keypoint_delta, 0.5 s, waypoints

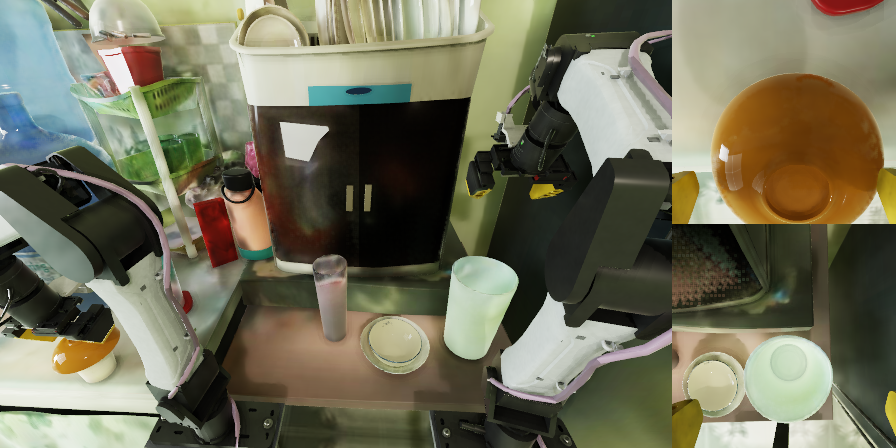R 299 247 500, 1 89 45, 100 1 -5, 94. L -489 442 368, 2 98 19, 100 -1 -8, 94. Camera 633, -2 52 86, 100 4 0

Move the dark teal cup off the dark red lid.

L510443512511497503501503499
